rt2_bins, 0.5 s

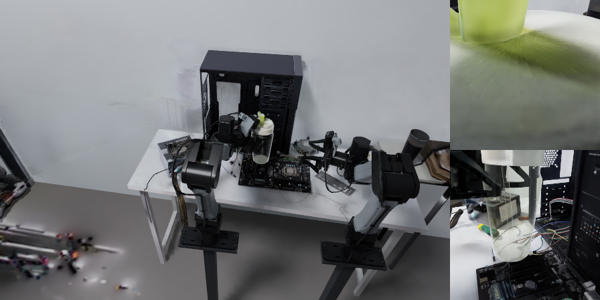R 310 -92 204, 36 93 -5, 93 -36 -2, 97. L 360 92 220, 59 -78 -20, -79 -61 7, 76. Camera -577 120 979, 74 9 -67, 12 -99 0

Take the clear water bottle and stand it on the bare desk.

0 128 128 128 128 128 128 0 122 80 125 127 128 86 85
